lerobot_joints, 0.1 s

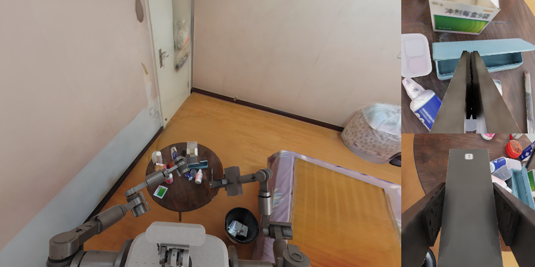R joints 139 -76 -96 -86 61 107 -77, 515 -166 740, 20 67 -71, 91 13 39, 37. L joints -137 -107 146 -58 -10 70 -66, 721 14 667, 53 -21 -82, 4 -96 27, 0. Camera -114 -56 1858, 69 1 -72, 5 -100 3
{"right_j1.pos": 139.4, "right_j2.pos": -76.3, "right_j3.pos": -96.4, "right_j4.pos": -85.9, "right_j5.pos": 61.2, "right_j6.pos": 106.5, "right_j7.pos": -76.6, "right_grip.pos": 40, "left_j1.pos": -136.9, "left_j2.pos": -106.8, "left_j3.pos": 146.4, "left_j4.pos": -58.3, "left_j5.pos": -9.6, "left_j6.pos": 69.7, "left_j7.pos": -66.4, "left_grip.pos": 0}

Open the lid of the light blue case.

{"right_j1.pos": 139.4, "right_j2.pos": -76.3, "right_j3.pos": -96.4, "right_j4.pos": -85.9, "right_j5.pos": 61.2, "right_j6.pos": 106.5, "right_j7.pos": -76.6, "right_grip.pos": 28, "left_j1.pos": -137.4, "left_j2.pos": -107.9, "left_j3.pos": 146.0, "left_j4.pos": -55.9, "left_j5.pos": -9.8, "left_j6.pos": 67.8, "left_j7.pos": -66.6, "left_grip.pos": 0}
